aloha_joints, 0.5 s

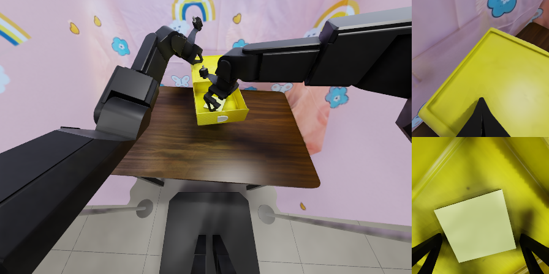R joints -84 21 101 -89 -88 -16 67, 592 -28 165, 11 12 -99, 79 -61 1, 98. L joints 60 -6 -22 49 32 -36 -57, 793 47 234, 51 -58 -63, -75 -66 -1, 0. Torso joints 80. Base. Camera 220 24 512, 50 0 -86, 0 -100 0
[1.042, -0.109, -0.376, 0.851, 0.566, -0.623, -0.999, 0.00, -1.471, 0.364, 1.764, -1.548, -1.538, -0.283, 1.172, 0.98, 0.080, 0.000, 0.000, 0.000]

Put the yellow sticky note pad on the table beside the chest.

[1.026, -0.108, -0.381, 0.842, 0.564, -0.623, -1.001, 0.00, -1.472, 0.366, 1.760, -1.554, -1.546, -0.287, 1.174, 0.55, 0.080, 0.000, 0.000, 0.000]
